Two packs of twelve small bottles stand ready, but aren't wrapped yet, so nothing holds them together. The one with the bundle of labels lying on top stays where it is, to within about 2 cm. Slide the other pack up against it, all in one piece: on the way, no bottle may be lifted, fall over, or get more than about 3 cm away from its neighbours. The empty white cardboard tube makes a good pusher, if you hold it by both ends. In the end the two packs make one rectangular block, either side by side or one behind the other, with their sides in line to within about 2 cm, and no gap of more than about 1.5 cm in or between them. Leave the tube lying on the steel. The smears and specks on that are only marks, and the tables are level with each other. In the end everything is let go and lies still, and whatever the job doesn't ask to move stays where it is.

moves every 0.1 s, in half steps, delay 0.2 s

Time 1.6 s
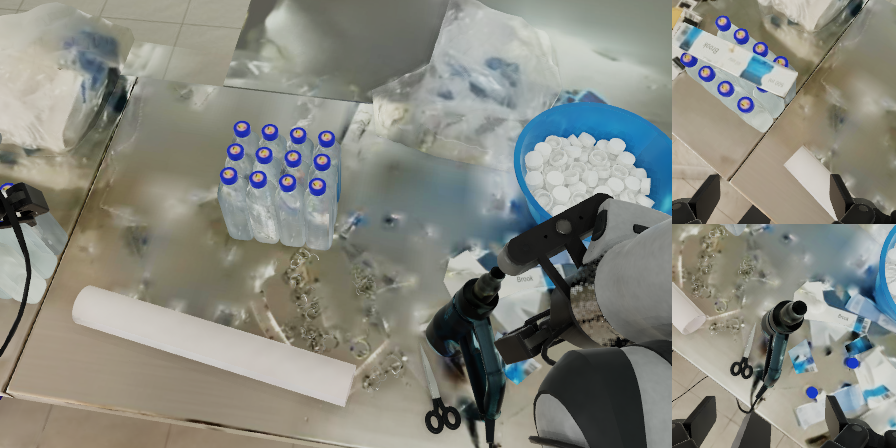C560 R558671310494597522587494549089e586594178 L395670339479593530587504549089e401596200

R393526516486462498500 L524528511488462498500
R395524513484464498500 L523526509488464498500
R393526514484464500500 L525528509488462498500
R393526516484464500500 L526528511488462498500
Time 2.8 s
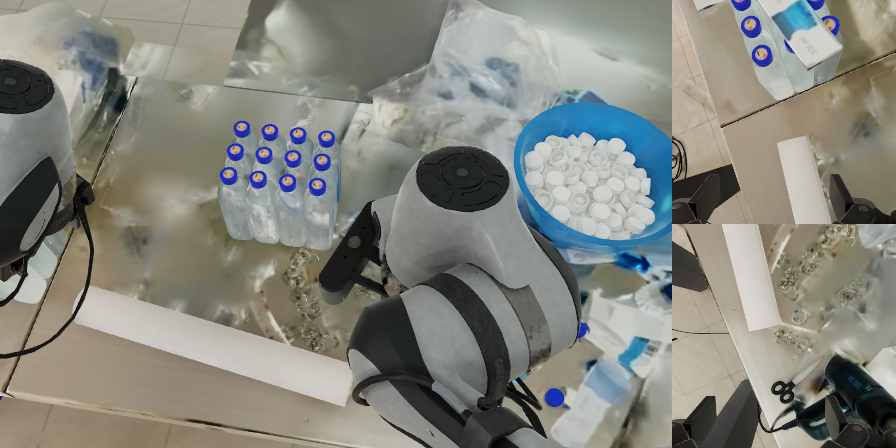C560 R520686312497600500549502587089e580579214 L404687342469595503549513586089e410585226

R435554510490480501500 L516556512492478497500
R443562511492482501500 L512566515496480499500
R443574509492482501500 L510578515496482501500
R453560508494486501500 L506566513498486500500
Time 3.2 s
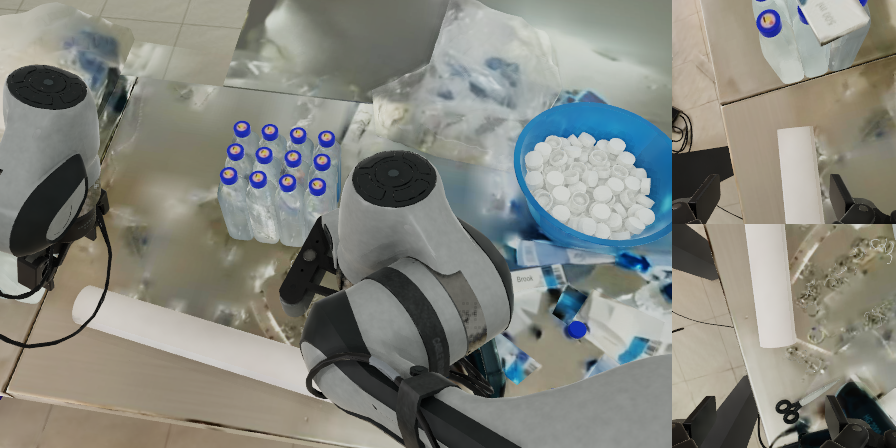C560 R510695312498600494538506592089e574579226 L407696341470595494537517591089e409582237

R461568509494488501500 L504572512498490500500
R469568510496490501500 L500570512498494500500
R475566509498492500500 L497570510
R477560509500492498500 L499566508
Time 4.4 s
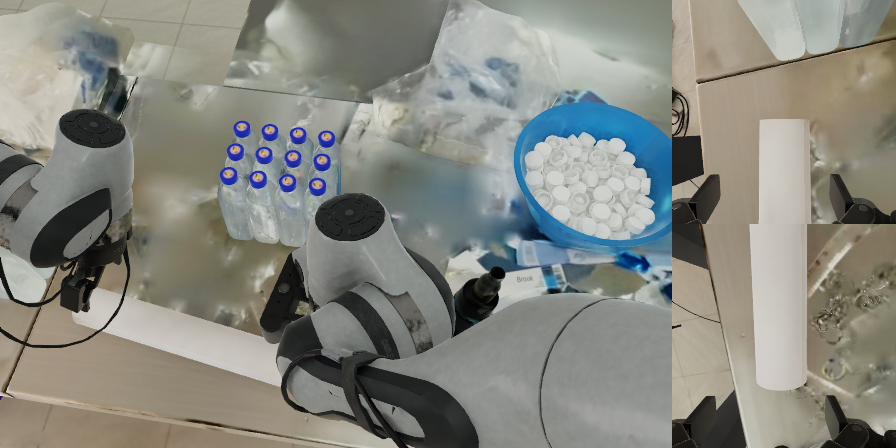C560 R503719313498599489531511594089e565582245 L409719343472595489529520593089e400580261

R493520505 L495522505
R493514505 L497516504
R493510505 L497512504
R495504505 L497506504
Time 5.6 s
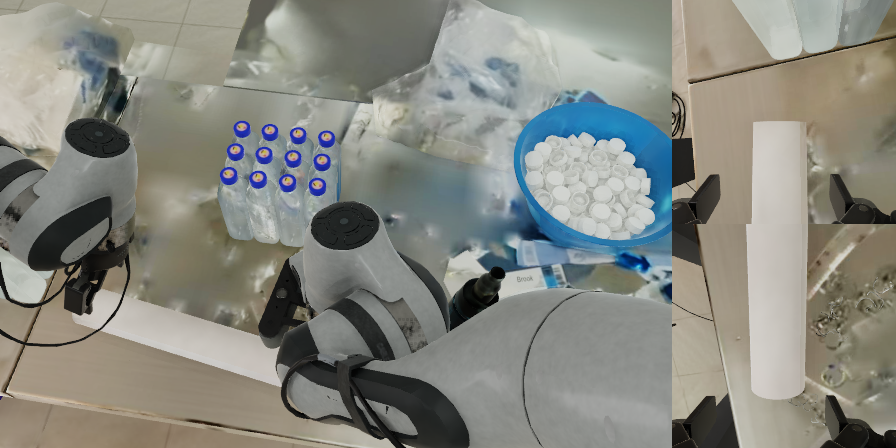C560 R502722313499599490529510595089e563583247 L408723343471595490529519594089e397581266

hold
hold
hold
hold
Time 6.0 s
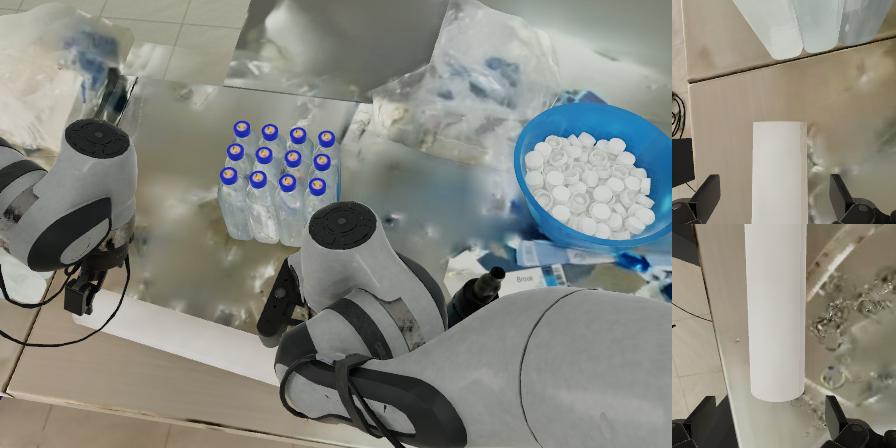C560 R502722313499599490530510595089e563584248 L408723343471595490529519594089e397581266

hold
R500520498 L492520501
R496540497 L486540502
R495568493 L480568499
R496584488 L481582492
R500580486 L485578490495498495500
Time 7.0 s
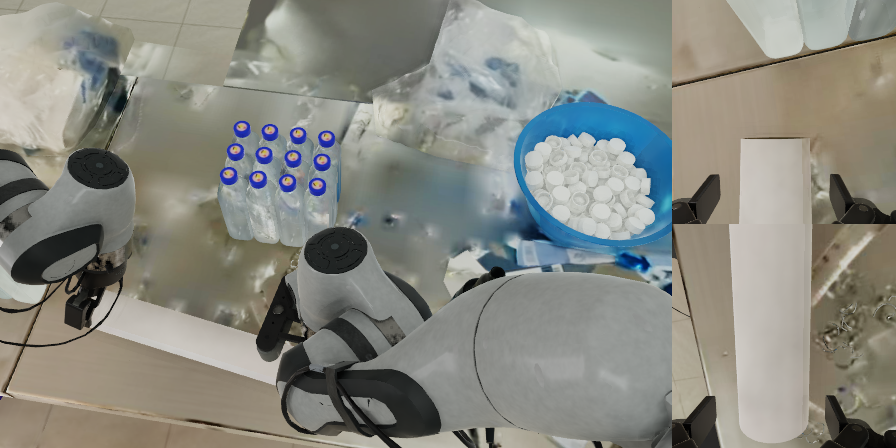C560 R500737313499599489530510595089e558588257 L404737343471595490530519594089e387584278

R507522493 L494522503
R509518495 L497516504
R509518495 L497514506
R509516495 L497510506
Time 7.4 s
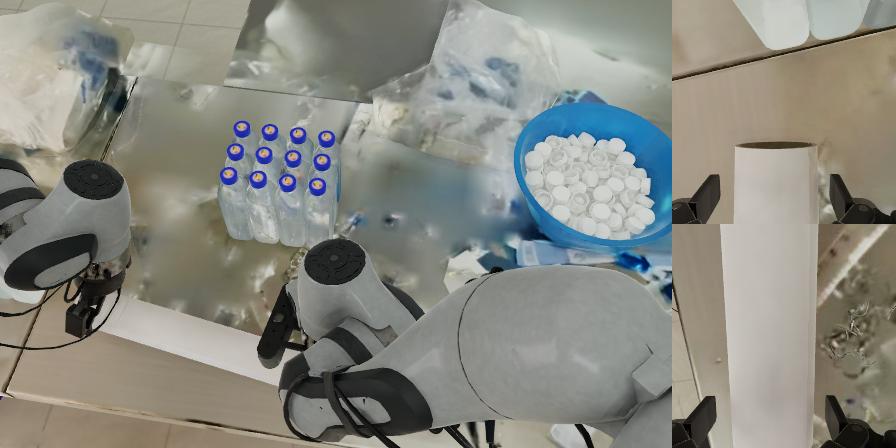C560 R500742312499599489530511595089e557590261 L402742341472595489530519594089e382587284

R511514495 L499508506
R512512496 L499506506
R512508496 L499502508
R512504498502502500486 L499500508501500504486
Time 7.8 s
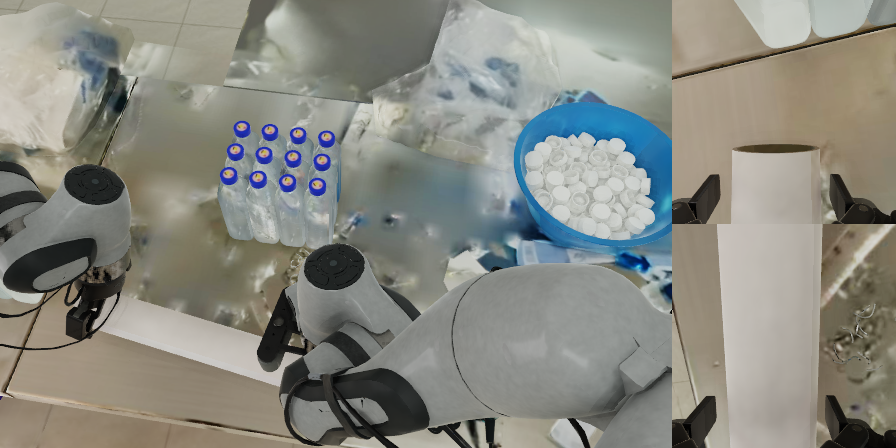C560 R500744311499599489529511595089e556591262 L402744341472595489530519594089e381588285

R512502498502502500486 L499500508501500504486
R512500498502502500481 L499498508501500504480
R512500496502500500493 L501498506500500502493
R510498497502500500489 L499498504500500502489
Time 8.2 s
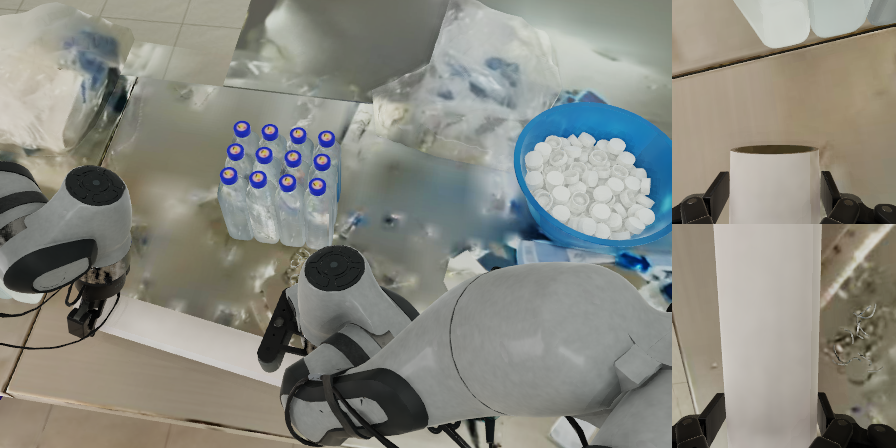C560 R500745312499599489530511595076e556592262 L402744341472595490530519594076e381588286

R507494495500500500494 L498498500498500502494
R506492497500500500489 L496498501498500502489
R504490498500500500492 L496498499498500502492
R504488498500500500460 L496496499498500502460
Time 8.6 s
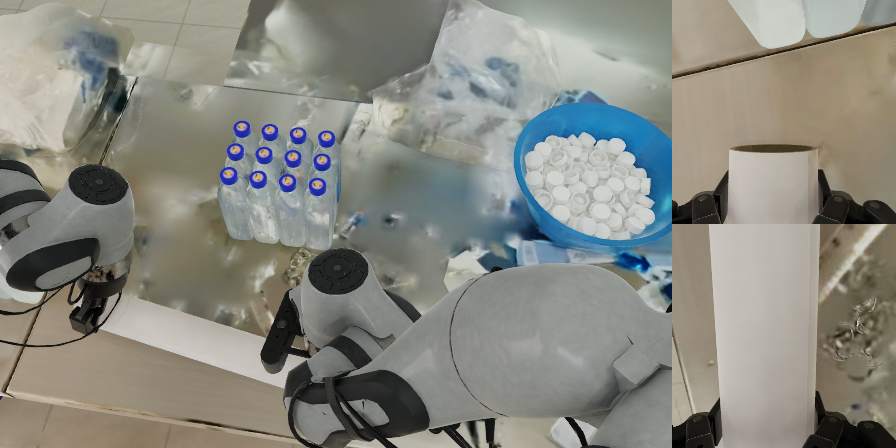C560 R501745311499599490530510595067e556592262 L402744342471595490530519594067e382588286

R504488498500500500460 L496496499498500502460
R504488498500500500460 L496496499498500502460
R504488498 L496496499
R504488498 L496496499
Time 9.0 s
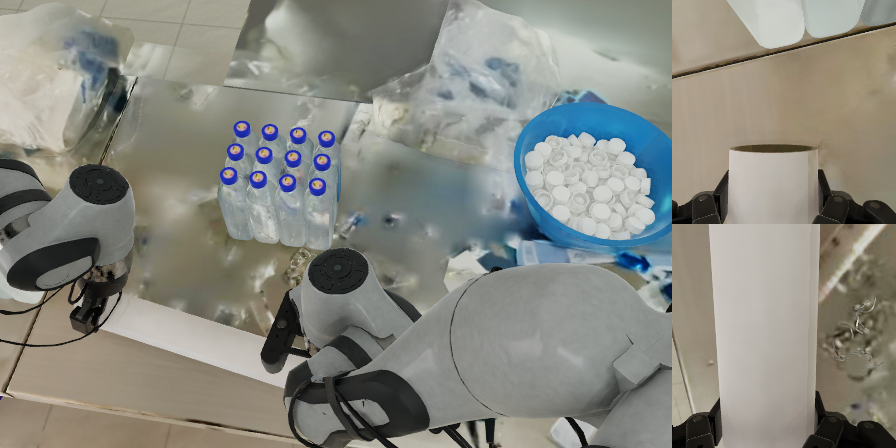C560 R501745311499599490530510595067e556592262 L402744342471595490530519594067e382588286

R504488498 L496498497
R504488498 L496498497
R503490496 L495498495
R503494496 L495500495
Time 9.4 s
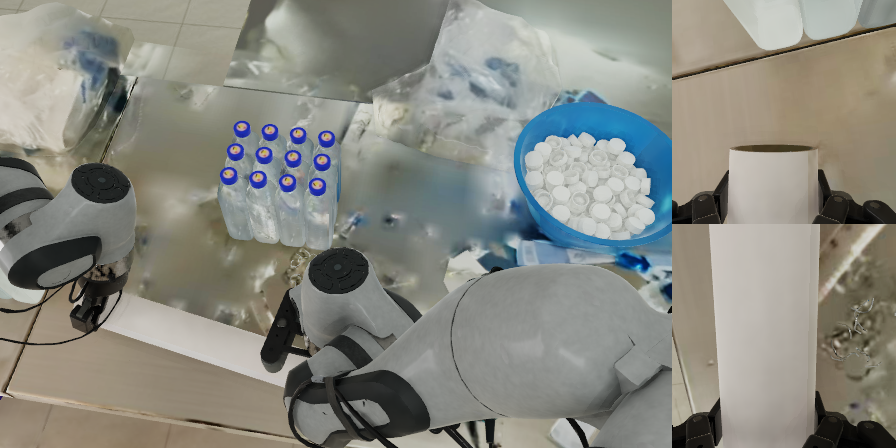C560 R501745312499600490530510595067e556592262 L402744343471595490530519594067e382588286

R503496496 L495500495
R501500496 L496500497
R501502496 L496500497
R501504496 L496500499
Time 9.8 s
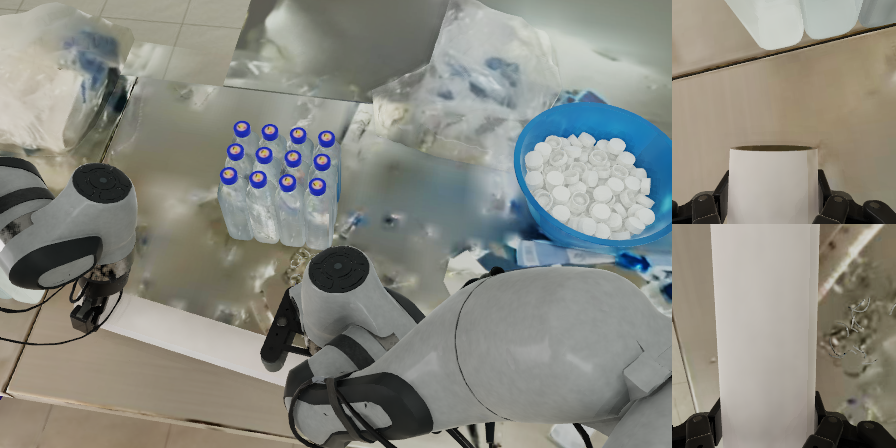C560 R501743312499600491530509595067e556591261 L402744342470595490530519593067e382588286

R501504496 L496498499
R504504498
R502504498
R502504498
R502504498 L496498502
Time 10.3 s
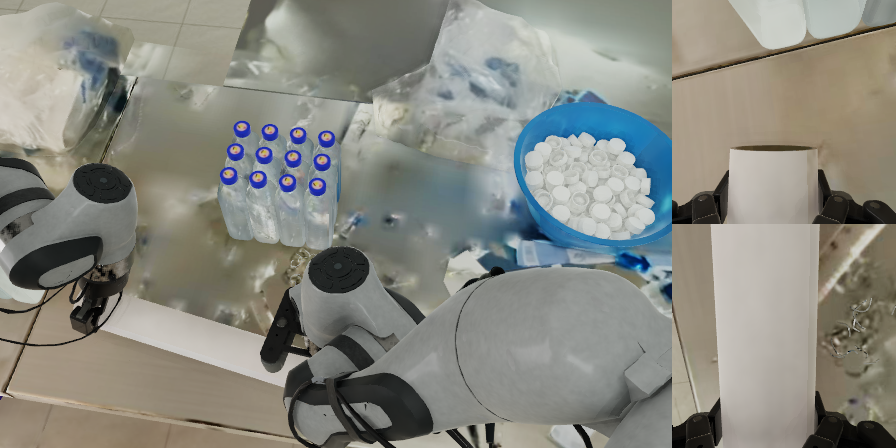C560 R501743311499600490530510595067e556591261 L402744342470595489530520593067e382588286

R502504498 L496498502
R502504498 L496498502
R509482511 L501476510
R517460522500498498490 L508456519502498498490
R528430549500496498490 L519424536504496499490
R537406570502494500490 L525398553506496503490
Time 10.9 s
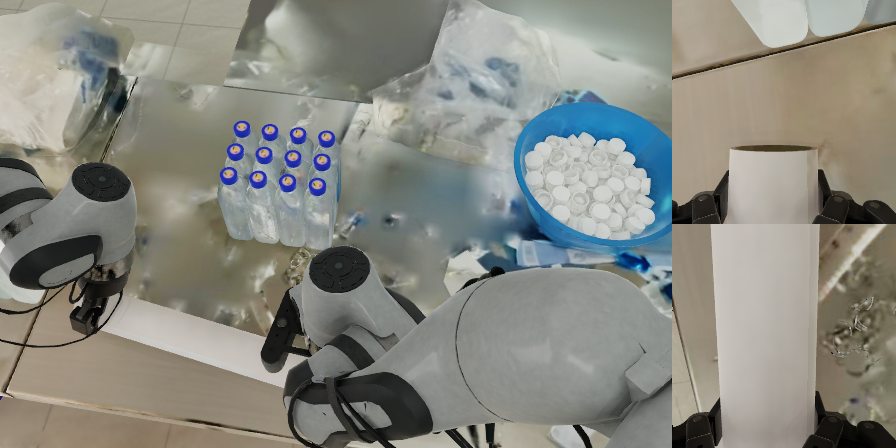C560 R501743311499599490530510595067e557590260 L403744342472595488529521593067e383588286

R546392591504492499490 L531382567509494505490
R549388603504492499490 L534376574511494507490
R552388606504490499490 L536378576511492507490
R552392608504490499490 L536382576511492505490
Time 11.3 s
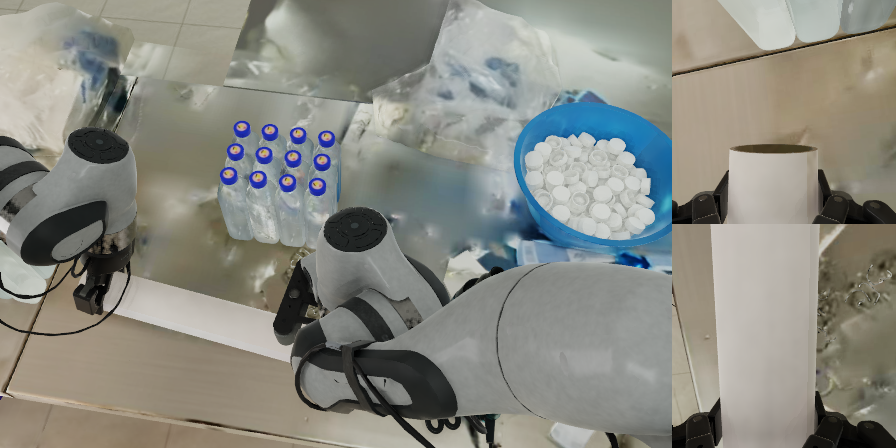C560 R507731320500600490527510596067e562587256 L408732347474596486527521594067e387585280

R554394610504490499490 L540386578508492503490
R557394612504490498490 L540388578508492503490
R559394615504490498490 L542390579510492503490
R559394617506488497490 L545392581510490503490
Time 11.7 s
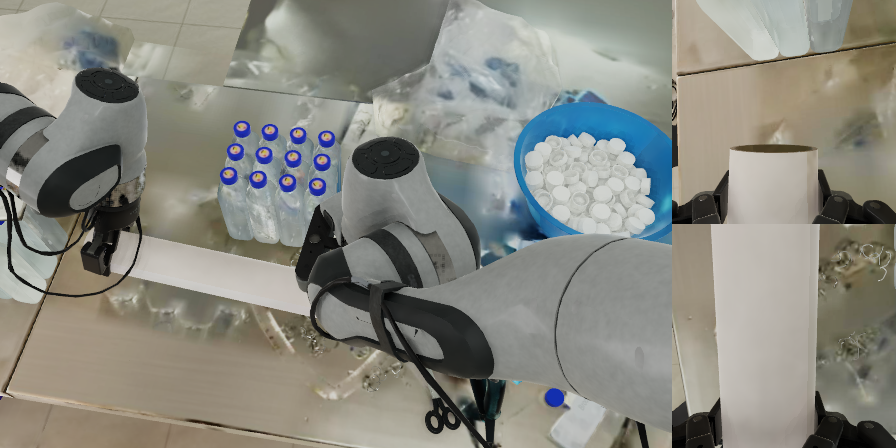C560 R514715333499600492523508597067e566584252 L414715356474596487522519596067e391583274

R561400627507488495490 L546398589512490500490
R564408635507490495490 L547408599512490500490
R557428634509492493490 L544432605514492498490
R551450633509492491490 L540458610514494498490
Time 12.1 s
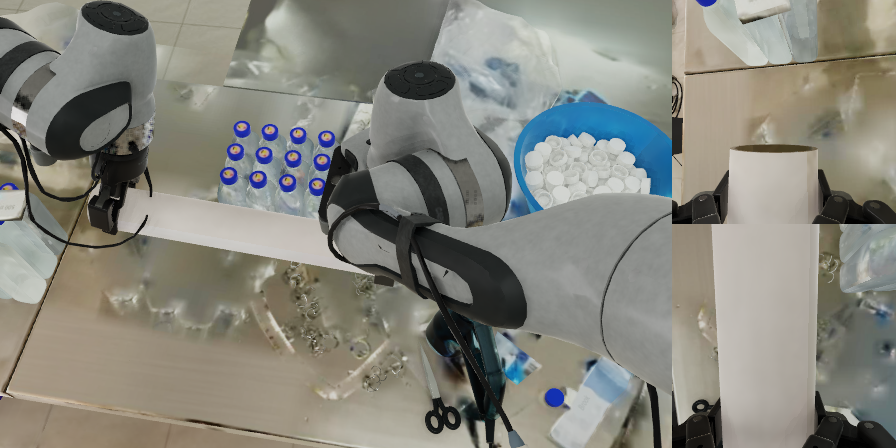C560 R521699347498600495519506598067e569584252 L420699366473596489518517597067e392583275

R545472631509494491490 L533476613512496500490
R534492607505494491490 L519494588510496501490
R530502611507496491490 L518502594510496501490
R529504619509496491490 L517504603514496502490
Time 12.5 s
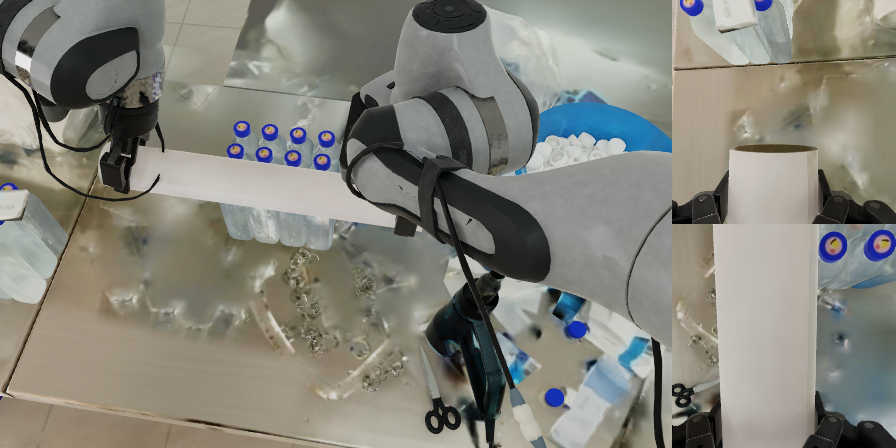C560 R526689360498600499517501599067e569585255 L425689377475597492516512598067e391585280

R531502631511496491490 L519500617516496502490
R531504613509496491490 L516500597514496502490
R531506617511496491490 L517504603515496504490
R532508621511496491490 L518506609517498504490
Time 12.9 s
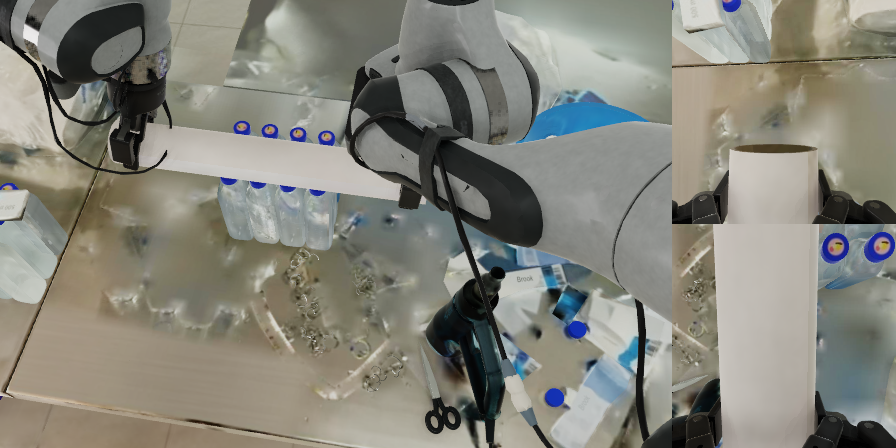C560 R528688371499600502516498599067e569588261 L427689387477597495516509598067e389589288

R533508633513498490490 L520506622519498504490
R529510613511496491490 L517508601517498504490
R529512619511498491490 L516508607517496504490
R530512625513498490490 L516508613517496504490
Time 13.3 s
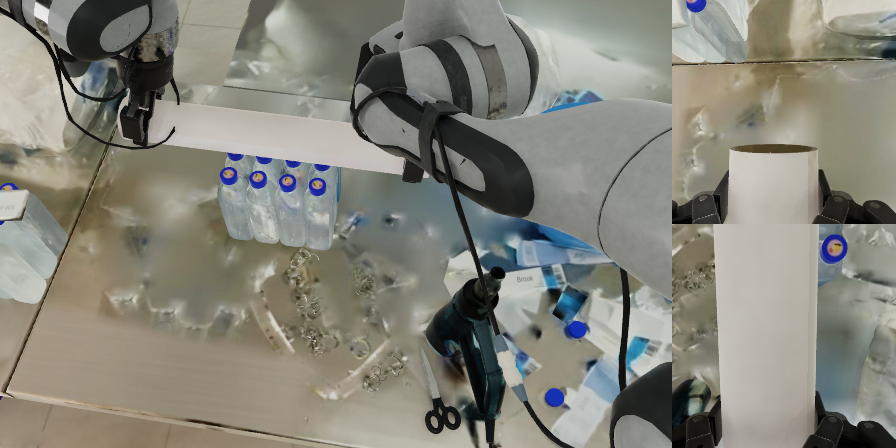C560 R530688382500600506516494598067e568592268 L429688398478597499516504599067e389594296

R532510637515498490490 L520506624519496504490
R529512615513498490490 L517508603517496504490
R531516617513498490490 L518512607517496504490
R532518623513498490490 L518514611519496504490
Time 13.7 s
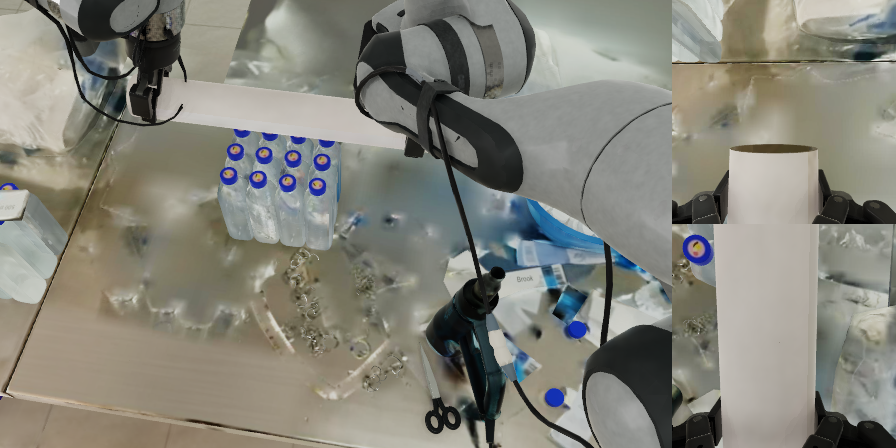C560 R531687394500599511516489598067e567596274 L430688410478598504516500599067e390599303

R533516635515498490490 L520514622519496504490
R529516613513498490490 L515512603517498504490
R528540605511500491490 L514536597515498504490
R527560599511500491490 L514558593515498504490
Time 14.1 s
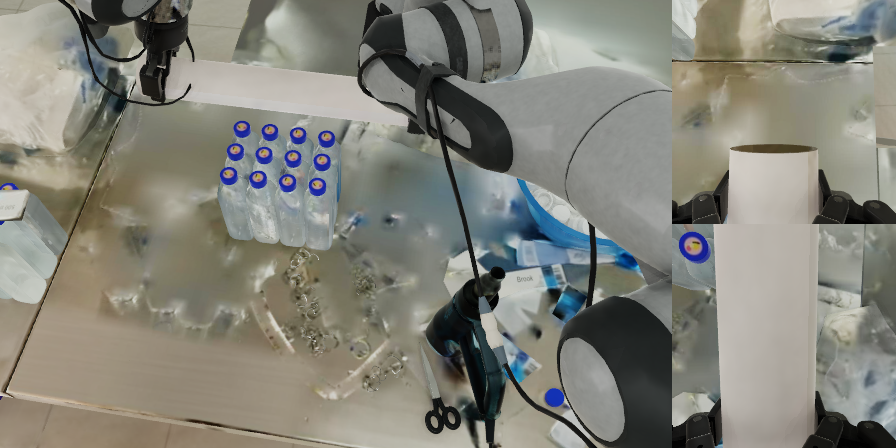C560 R533688406501599516515484598067e566602281 L432688421479597508515495599067e392606309

R527570599511500491490 L516568593515498504490
R527586583509500491490 L514586577515498504490
R525598565507500489490 L514598559513498504490
R523600552507500491490 L512600543511498505490
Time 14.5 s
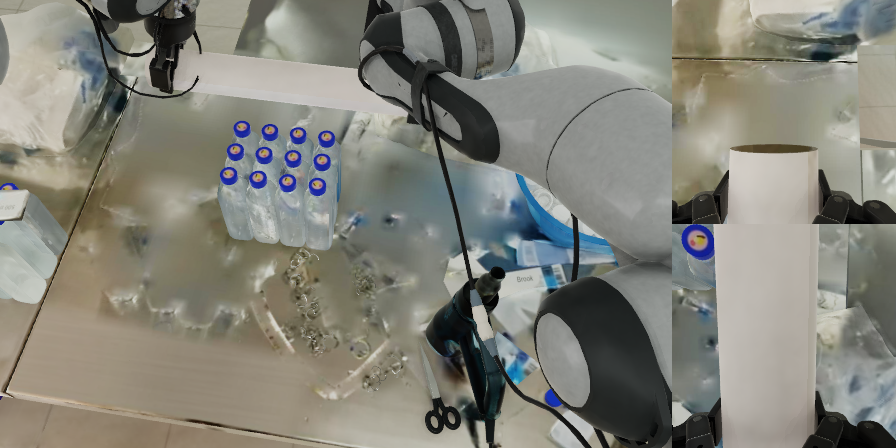C560 R534694414501598518515482597067e565610287 L433694429479597510515493599067e395613315

R521602540507500491490 L510600533511498505490
R520602534507500491490 L510600527511498505490
R520600528505500491490 L508598519511498505490
R521604520505500491490 L508602513511498505490
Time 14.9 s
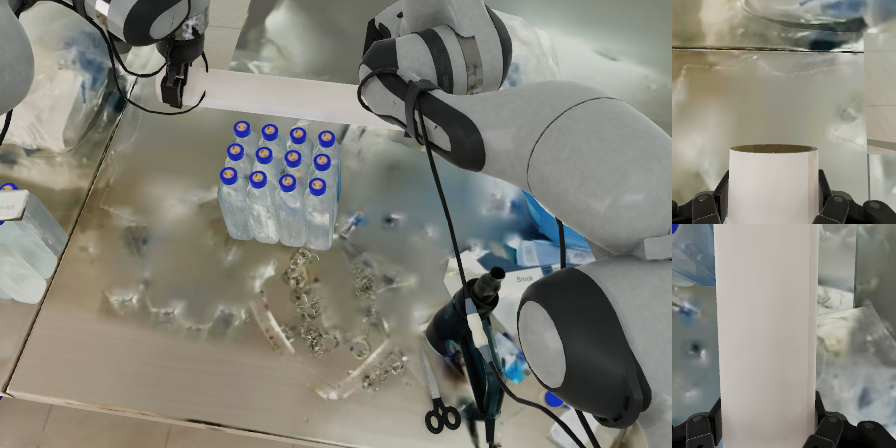C560 R534707417501598517515483597067e565616292 L433708432479597510515493599067e396619319

R520606518505500491490 L507604509511498505490
R520596516505500491490 L509592511511498505490
R520588514505500491490 L509584509511498505490
R520576514507500491490 L509572509511500505490
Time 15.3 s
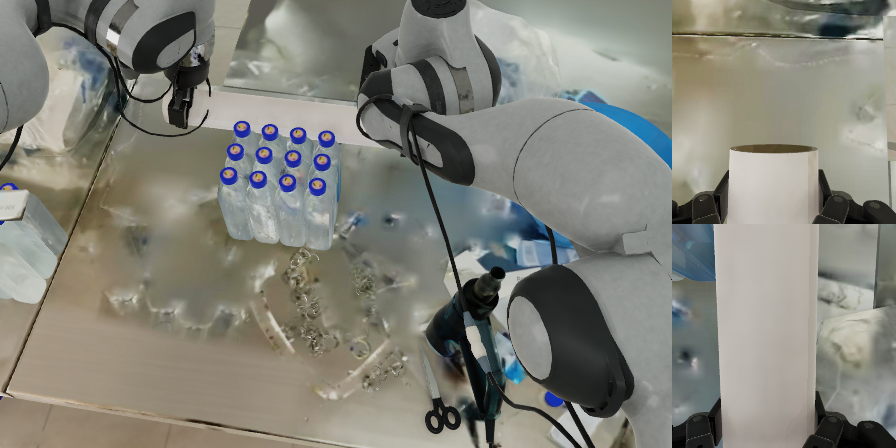C560 R534721416501599516515484598067e564620294 L432721431479597509515494599067e396623321

R520566512507500491490 L509562509513500504490
R520554514507500491490 L509550511513500504490
R520548514507500491490 L509544511511498505490
R520544516507500491490 L509540511511498505490
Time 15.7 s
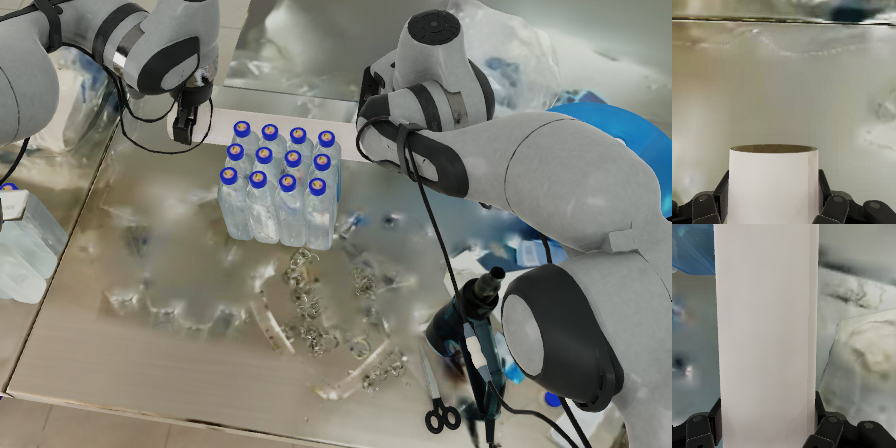C560 R534730415501599516515484598067e564623296 L432730430479597508515495599067e396626322

R520542516507500491490 L510538513513498504490
R518542518507500491490 L508538513513498504490
R518540518507500491490 L508538513513498504490
R518540518507500491490 L508538513511498505490
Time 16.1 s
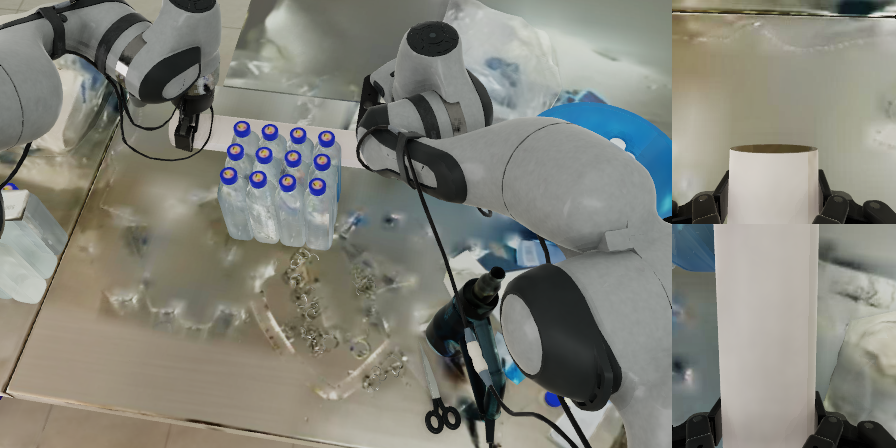C560 R534733414501599516515484598067e564624296 L432734429479597508515495599067e396626322

R518540516507500491490 L508536513511498505490
R518534518507500491490 L508530515513500504490
R519530520507500491490 L508526515513498504490
R519524520507500491490 L508522515513498504490
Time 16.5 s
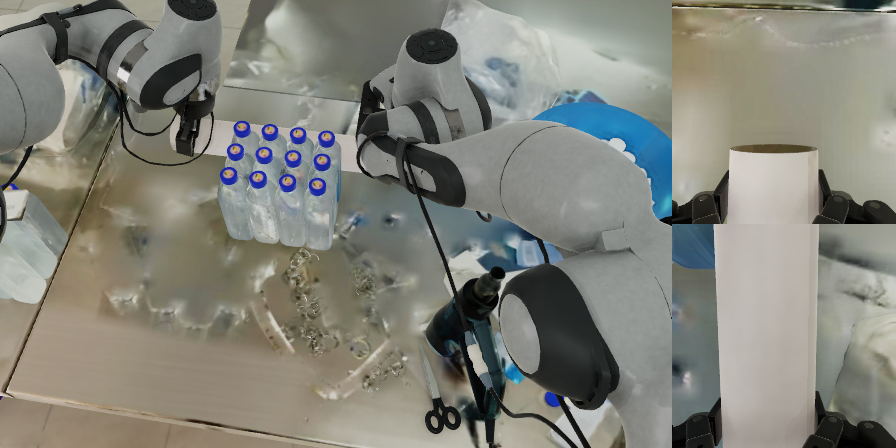C560 R534736413501599516515484598067e564624296 L432737428479597508515495599067e396627323

R519522520507500491490 L508520515511498505490
R519522520507500491490 L508518517511498505490
R519522520507500491490 L508518517511498505490
R518522516505500491490 L508516513511498505490
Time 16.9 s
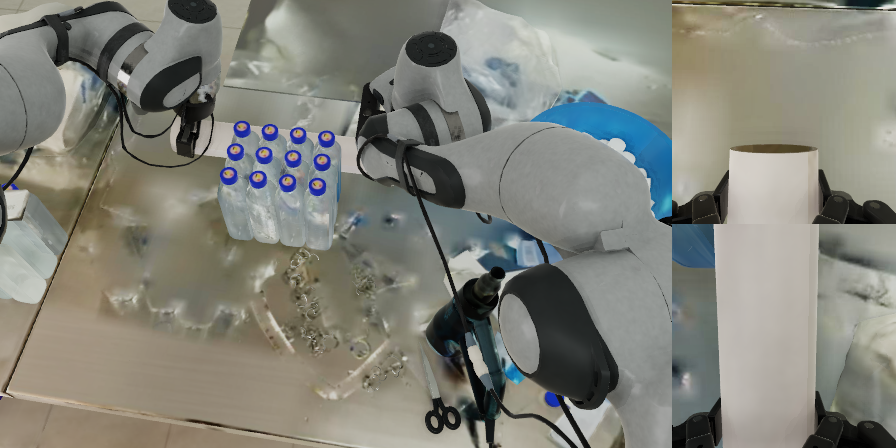C560 R534737413501599516515484598067e564625297 L432737428479597509515494599067e396627323

R514518512503500494490 L505512509506500503490
R509510509 L501504506
R503502508 L497498506
R501496506 L495494505
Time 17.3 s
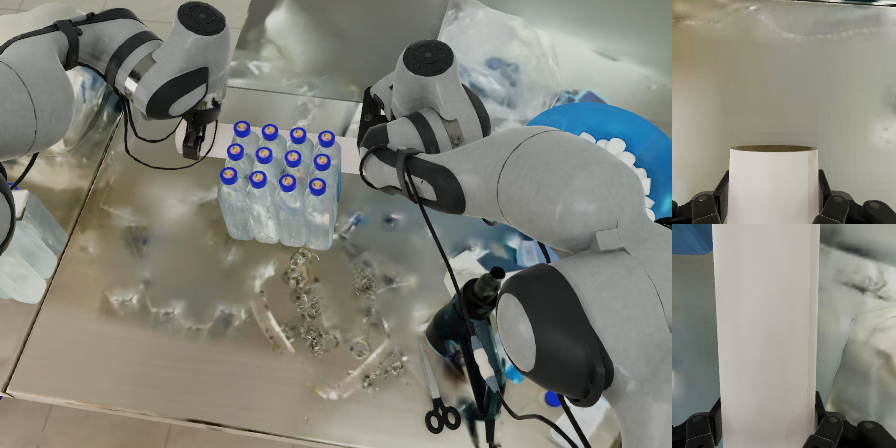C560 R536739415504598519514481597067e564626297 L434740429478597512514491599067e397629323

R501494504 L495494505
R502496502 L494494503
L496494501
L496496499
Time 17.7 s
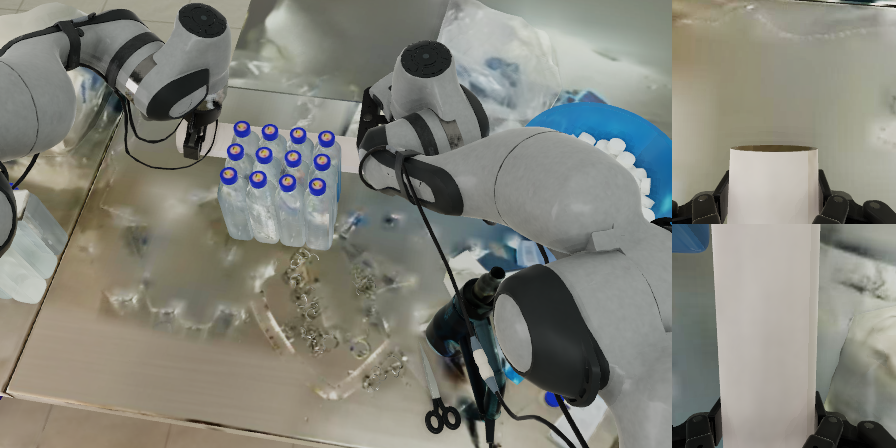C560 R536740416505598520514480597067e563627298 L434740430477597513514490598067e397629323

L496496499
R502502498 L496496497
R502502498 L496498497
R502502498 L496498497
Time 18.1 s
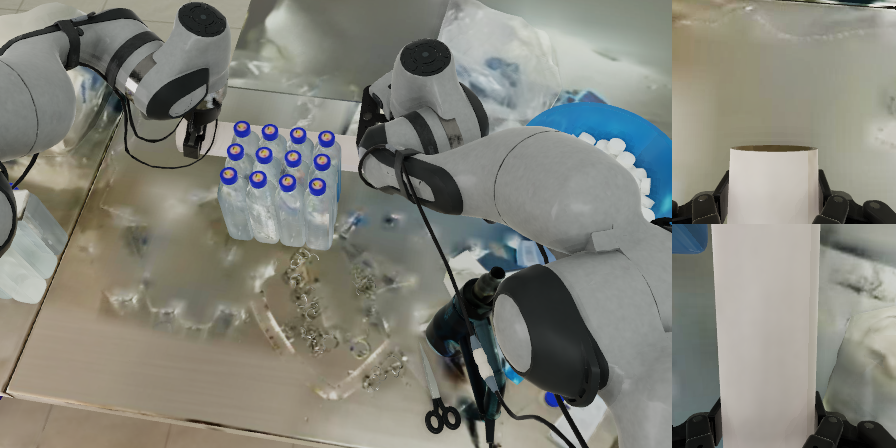C560 R536739416505598520514480597067e563627298 L434740430477596514514489598067e397629323

R502502498 L496498497
R502502498 L496498497
R502502498 L496498497
R502502498 L496498497
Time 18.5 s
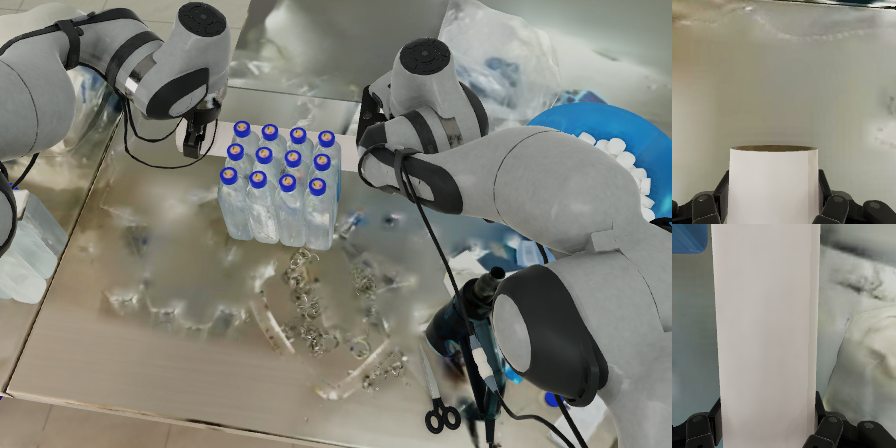C560 R536739416505598519514480597067e563627298 L434740430477596514514489598067e397629323

R502502498 L496498497
R501502490 L495498491
R500502484 L494498483
R499502478 L493498477
R498502472 L492498471
R500500468 L494500467
R502498467 L496500466
R502492466 L496500466
R504488465 L498500466
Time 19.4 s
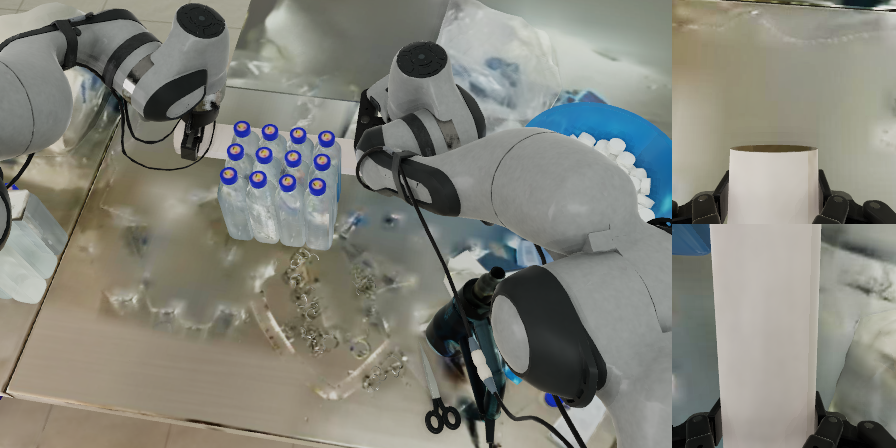C560 R535740414505598518514481597067e563627297 L433740428477596513514490598067e397627322

R503486461 L497500464
R502486455 L497502458
R501486447 L494504450
R500486439 L493506442
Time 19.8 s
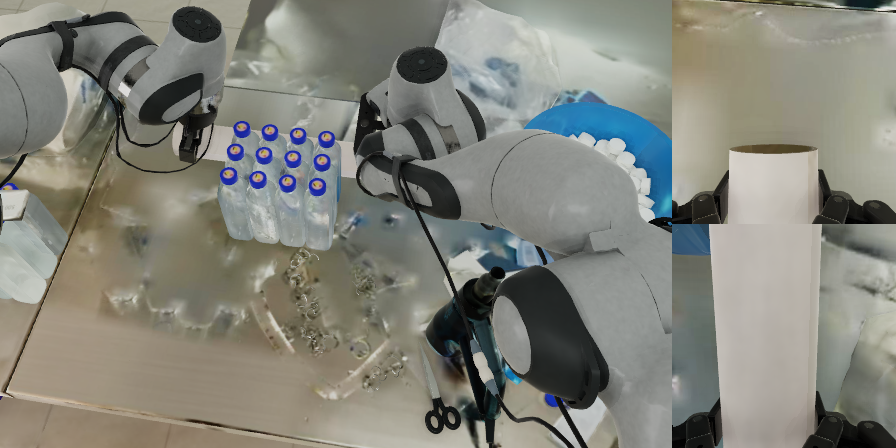C560 R535741413505598519514480597067e563626297 L433739427478596514515489598067e396624321

R497488432 L492506437
R497488426498502500490 L491508433
R496490420 L491510429494500503490
R495490414 L490510425494500503490
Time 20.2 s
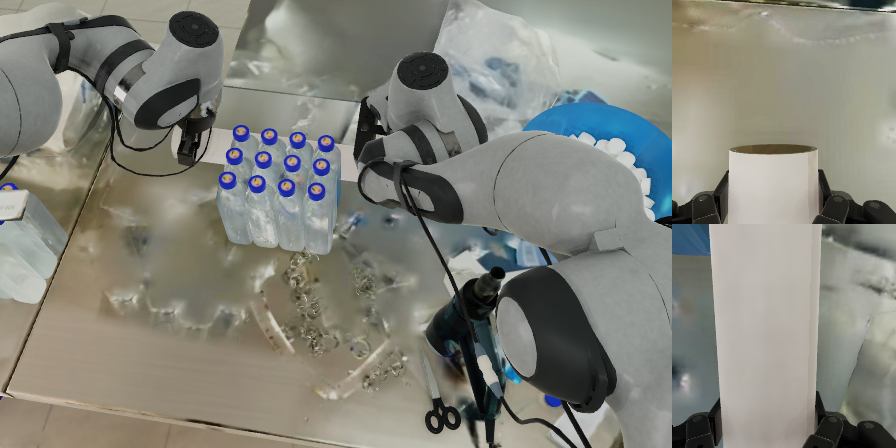C560 R535741410505598520514480597067e563623296 L433738425478596515515488598067e395622320

R494492408496504501490 L490510421494500503490
R496492404 L489512417492500503490
R495492400 L491512412492500503490
R495492396498504500490 L491512412492502503490
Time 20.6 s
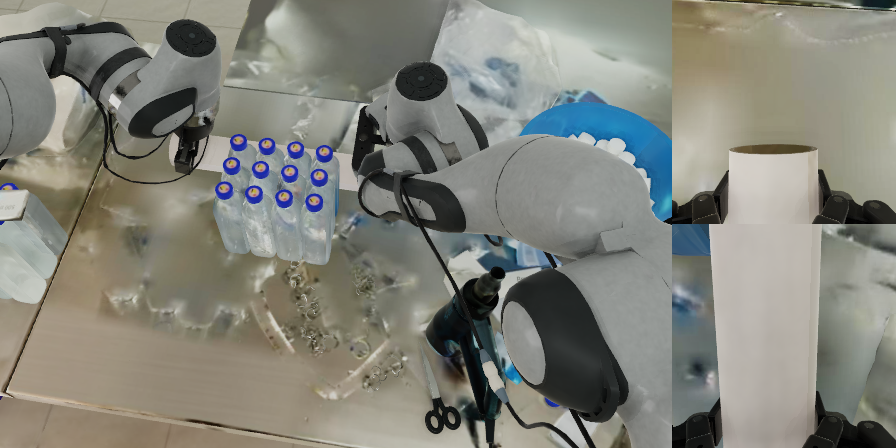C560 R534740405505598519515481597067e563619293 L432738420478596515517488598067e394618318

R495492396498504500490 L491510412494502503490
R492492394498504500490 L491510410492502503490
R492492394496504501490 L488510409492500503490
R492492394 L488510409492500503490
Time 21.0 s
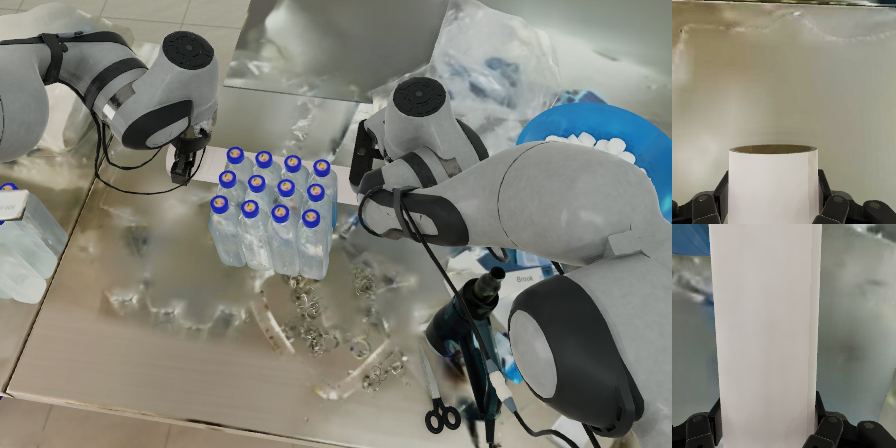C560 R533740396506598518517482597067e562613290 L432738414478596515519489598067e394614315

R493492396498504502490 L489510411492500503490
R491492396 L489510411494502501490
R491492394498504502490 L489510411494502501490
R491492394 L488510409492500501490
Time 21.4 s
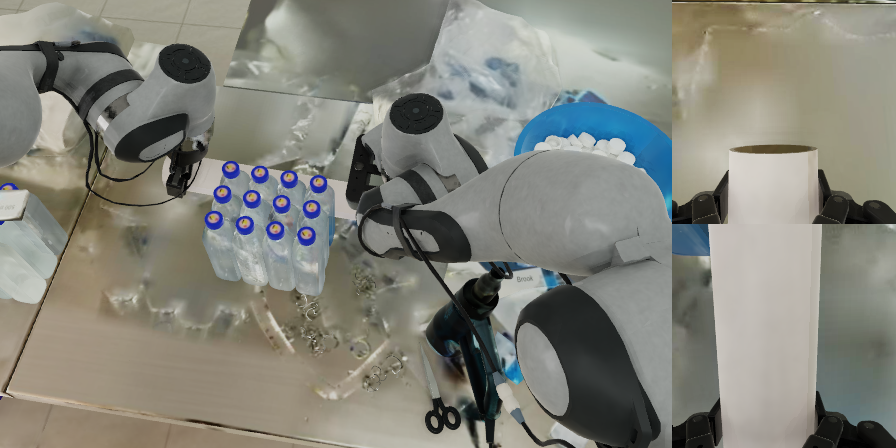C560 R532740388506598516519483597067e562609286 L431738407478596514520490597067e393610312

R491492394498504502490 L488510409492500501490
R491492396 L488510409492500501490
R491492396 L486510407492500501490
R489492397498502502490 L486510405492498501490
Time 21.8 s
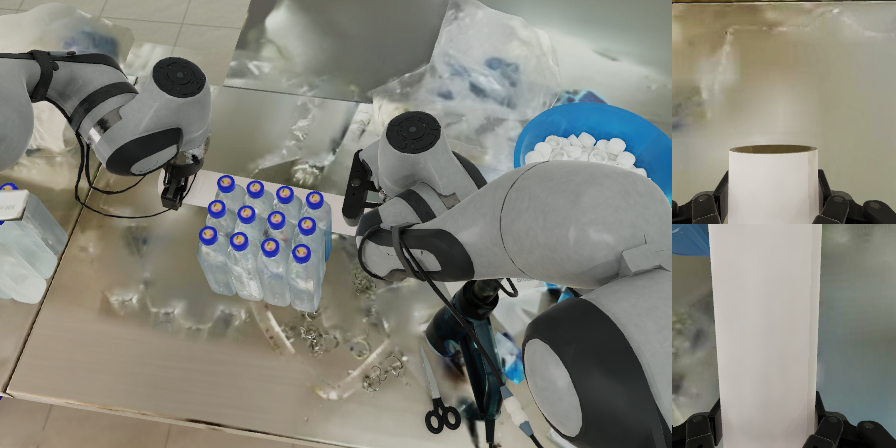C560 R531740380506599516521484596067e561605282 L430739401478597514522491597067e393606309

R489492401 L484510405492498503490
R488492403 L484508405492498503490
R490492407498500502490 L484508409492498503490
R489492411 L485508411492496501490
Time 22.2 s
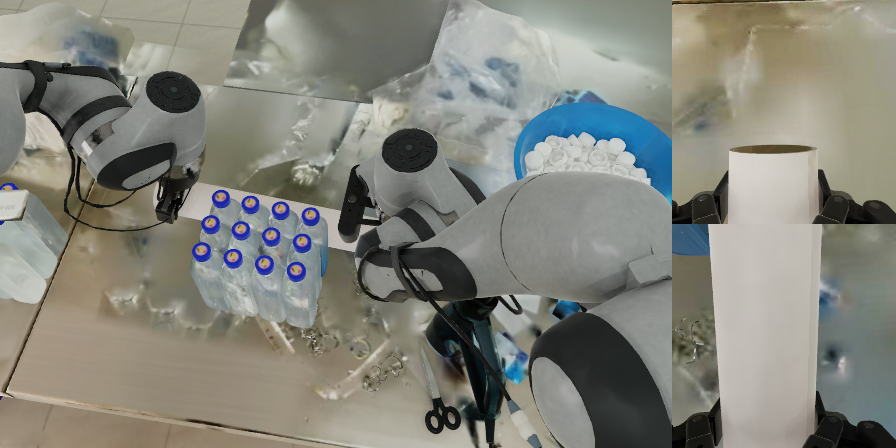C560 R530741372507599514522484596067e561602279 L429739394478597513523492597067e392602306

R492492418 L485508417494496501490
R492492422 L488508423494496501490
R493494428 L489506429494498501490
R495494430 L490506435494498501490
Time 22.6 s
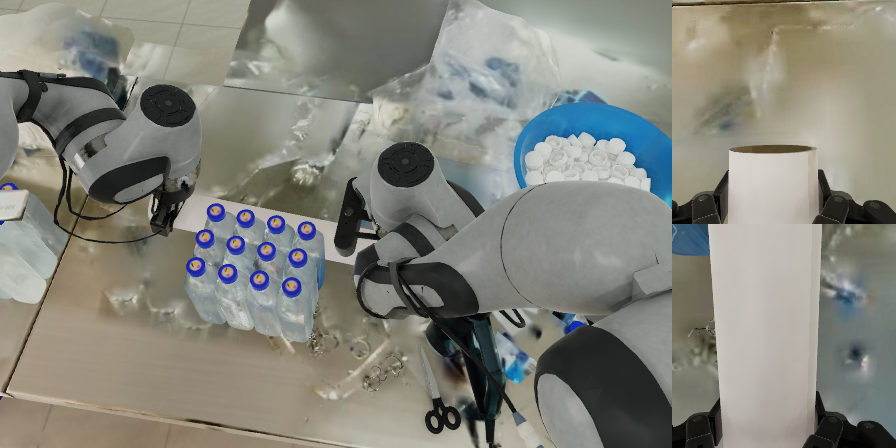C560 R528740366507599514522485597067e561599276 L427739388478597513523492597067e392600303

R496494434 L492506439494498501490
R496494438 L492506440494498501490
R500492454 L494506454494498501490
R502492466 L498506468494498501490
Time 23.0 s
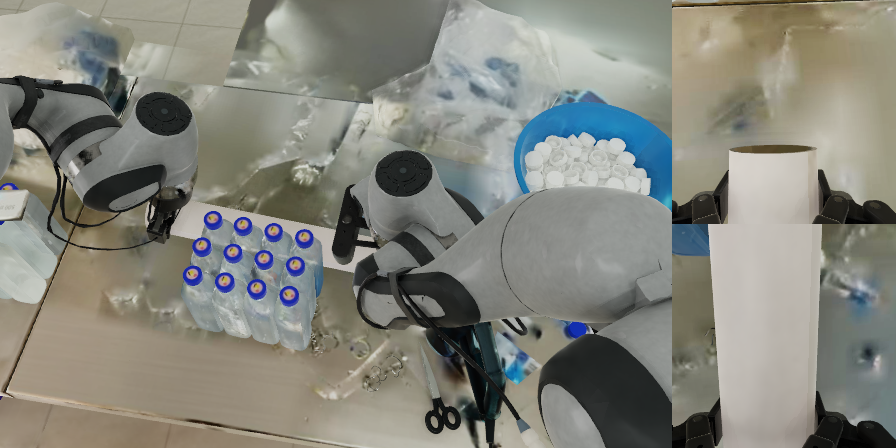C560 R527740363507599514522485597067e561598274 L427739385478597513523493597067e392598301

R505492473 L499506476494498501490
R505492479 L502506482494498501490
R506492481 L502506482494498501490
R506490487 L502504488494498501490
R507490493 L503504494494498501490
R510490499 L506504499494498501490
R510490501 L506504501494498501490
R510490499 L506504501494498501490
R510492497 L506504499494498501490
